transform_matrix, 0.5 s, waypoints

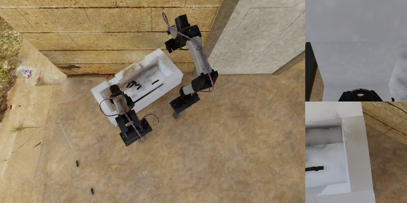R 270 -260 749, 45 -3 -89, -4 -100 1, 87. L 163 135 506, 0 -35 -94, 100 4 -1, 11. Camera -211 201 1585, 27 -17 -95, -54 -84 0
right matrix: 0.894 -0.043 0.446 0.270 -0.034 -0.999 -0.026 -0.260 0.447 0.008 -0.894 0.749; gripper: 0.087
left matrix: -0.038 0.999 0.004 0.163 0.937 0.037 -0.347 0.135 -0.347 -0.009 -0.938 0.506; gripper: 0.011

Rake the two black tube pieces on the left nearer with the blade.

right matrix: 0.894 -0.044 0.446 0.270 -0.035 -0.999 -0.028 -0.260 0.446 0.010 -0.895 0.749; gripper: 0.088
left matrix: -0.034 0.999 0.017 0.164 0.936 0.038 -0.349 0.138 -0.350 0.004 -0.937 0.520; gripper: 0.000
